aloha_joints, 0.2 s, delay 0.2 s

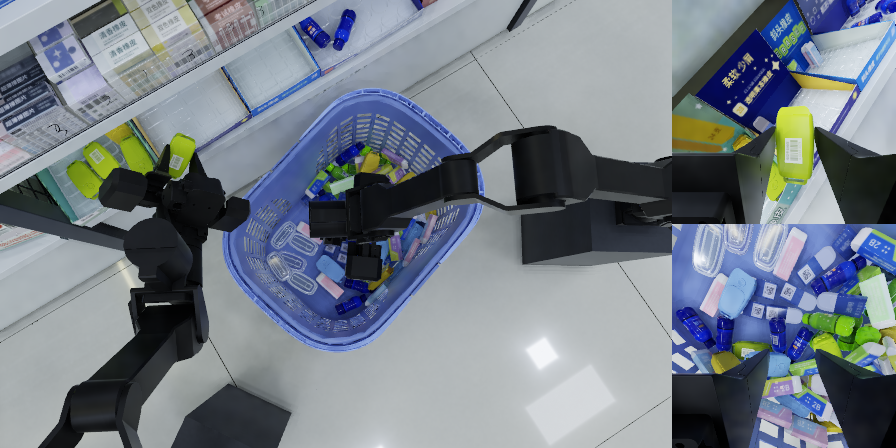R joints 4 149 81 -19 0 8, 202 -25 108, 3 4 -100, 79 -61 0, 42. L joints 27 107 33 57 -5 41, 402 166 380, 87 -40 -29, -48 -59 -65, 32. Camera 121 85 1058, 13 -8 -99, -53 -85 0
[0.465, 1.869, 0.582, 0.994, -0.084, 0.711, 0.37, 0.063, 2.597, 1.414, -0.335, 0.005, 0.139, 0.48]

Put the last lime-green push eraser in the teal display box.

[0.546, 1.913, 0.627, 1.068, -0.304, 0.233, 0.32, 0.094, 2.685, 1.507, -0.378, -0.013, 0.133, 0.49]
